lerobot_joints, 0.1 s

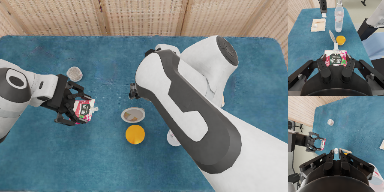R joints 9 3 13 -126 46 133 -73, 498 47 245, -2 57 -82, 32 -77 -55, 16. L joints 8 1 4 -139 -46 120 88, 451 217 174, -1 -64 -77, -100 0 1, 69. Camera 256 -5 858, 37 4 -93, 12 -99 0
{"right_j1.pos": 8.7, "right_j2.pos": 3.5, "right_j3.pos": 13.1, "right_j4.pos": -126.5, "right_j5.pos": 45.8, "right_j6.pos": 132.5, "right_j7.pos": -73.3, "right_grip.pos": 19, "left_j1.pos": 7.7, "left_j2.pos": 1.0, "left_j3.pos": 4.2, "left_j4.pos": -139.1, "left_j5.pos": -46.0, "left_j6.pos": 119.9, "left_j7.pos": 87.6, "left_grip.pos": 81}

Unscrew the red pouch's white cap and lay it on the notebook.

{"right_j1.pos": 8.4, "right_j2.pos": 7.8, "right_j3.pos": 11.0, "right_j4.pos": -123.3, "right_j5.pos": 35.4, "right_j6.pos": 133.1, "right_j7.pos": -62.9, "right_grip.pos": 1, "left_j1.pos": 4.9, "left_j2.pos": -2.5, "left_j3.pos": 1.2, "left_j4.pos": -145.7, "left_j5.pos": -42.5, "left_j6.pos": 131.2, "left_j7.pos": 81.0, "left_grip.pos": 35}
